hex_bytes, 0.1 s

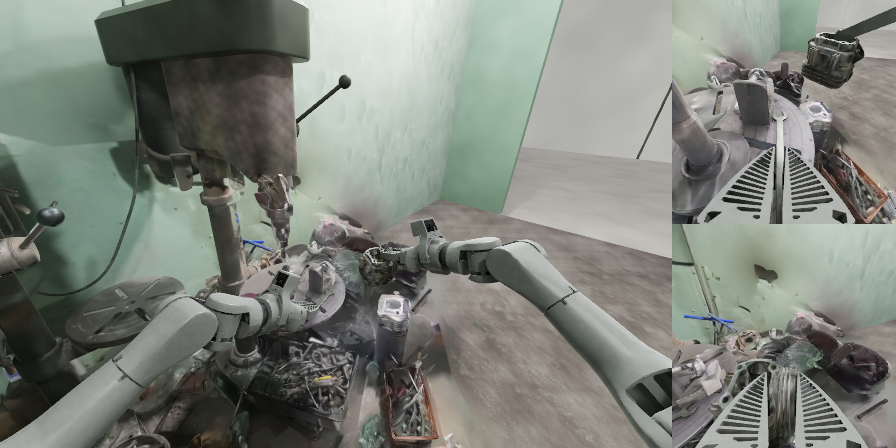R 173 439 738, -39 45 80, 90 2 42, 35. L -58 543 605, 41 56 72, 87 0 -50, 10. Base. Camera 546, 1 42 91, 100 -1 0

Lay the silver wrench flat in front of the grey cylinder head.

800800800800800800FFF8077FF80B800800800F16800800800
